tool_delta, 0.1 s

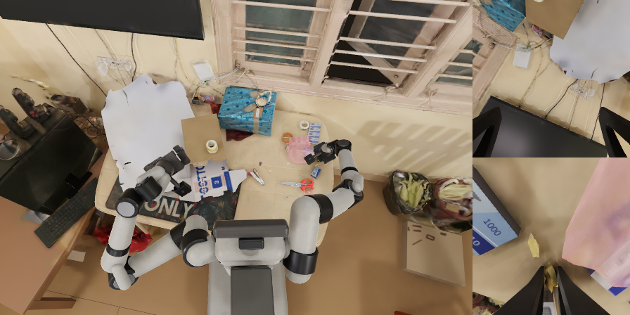R 403 1254 649, -1 100 4, -45 -4 89, 12. L -238 798 430, -3 63 77, -84 40 -36, 89. Camera 1267, -2 88 47, 100 2 0

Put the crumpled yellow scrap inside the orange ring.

R501501498500499500488
